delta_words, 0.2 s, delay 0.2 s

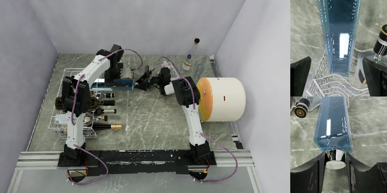R -26 889 636, -100 0 -2, -2 8 100, 31. L -182 817 621, 1 97 24, 3 24 -97, 86. Camera 931, 3 85 52, 100 -4 0

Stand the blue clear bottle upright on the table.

R right 10 up 27 near 3 tipaway 3 ccw 1 tipleft 2 close 31 L right 4 down 13 near 1 tipnear 3 tipright 1 open 1
